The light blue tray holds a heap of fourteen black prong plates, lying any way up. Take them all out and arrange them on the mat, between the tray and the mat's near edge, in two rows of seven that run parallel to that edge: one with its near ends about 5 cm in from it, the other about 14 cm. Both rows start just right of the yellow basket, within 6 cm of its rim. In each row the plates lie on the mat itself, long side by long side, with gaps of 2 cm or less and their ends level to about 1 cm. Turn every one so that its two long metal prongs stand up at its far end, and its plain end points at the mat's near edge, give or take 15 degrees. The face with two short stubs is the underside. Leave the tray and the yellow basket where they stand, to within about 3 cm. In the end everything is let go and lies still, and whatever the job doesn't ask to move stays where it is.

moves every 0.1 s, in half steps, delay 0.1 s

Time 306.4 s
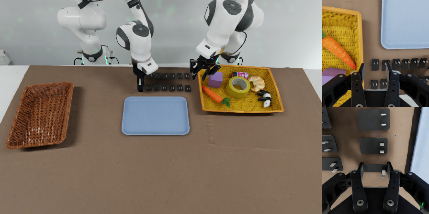C554 R479715434495600500497500400050e420579506 L549680419483598498402483497045e585588535

hold
R498498500500500500514
R498498500500500500512
R498498500500500500512
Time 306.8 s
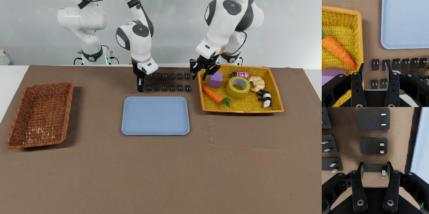C554 R479715434495600500497500400052e420579506 L549680419483598498402483497045e585588535

R498498500500500500509
hold
hold
hold
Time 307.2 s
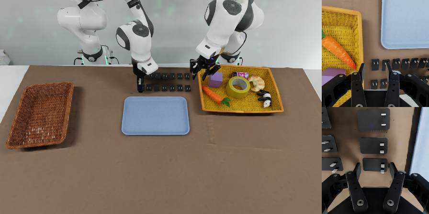C554 R479715434495600500497500400062e420579506 L549680419483598498402483497045e585588535

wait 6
R500476500
R500454500
R500430502500506500500
R504412504500508498500
R490400492500520494500
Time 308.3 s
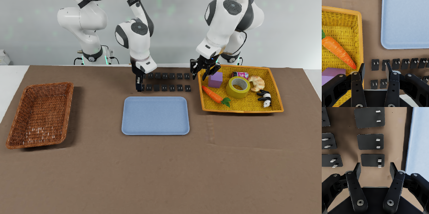C554 R478711433495600500494499400062e419579510 L549680419483598498402483497045e585588535

R476396482500532490500
R455406465502540486500
R441418457504544484500
R437436453506544484500
